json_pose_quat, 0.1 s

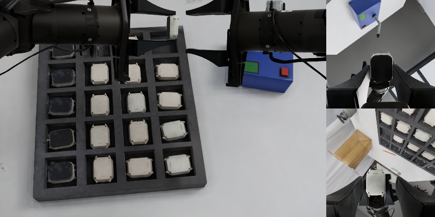R 347 -78 238, 33 82 -48, -83 0 -56, 52. L 350 -28 243, 21 -93 -30, 82 0 58, 37. Camera -10 0 724, 41 -5 -91, -1 -100 5
{"right": {"position": [0.347, -0.078, 0.238], "rotation": [0.496, -0.696, 0.504, 0.125], "gripper": 0.052}, "left": {"position": [0.350, -0.028, 0.243], "rotation": [0.556, 0.679, 0.436, -0.201], "gripper": 0.037}}

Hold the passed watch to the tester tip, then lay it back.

{"right": {"position": [0.347, -0.076, 0.241], "rotation": [0.503, -0.693, 0.500, 0.128], "gripper": 0.053}, "left": {"position": [0.351, -0.031, 0.239], "rotation": [0.553, 0.678, 0.439, -0.204], "gripper": 0.026}}
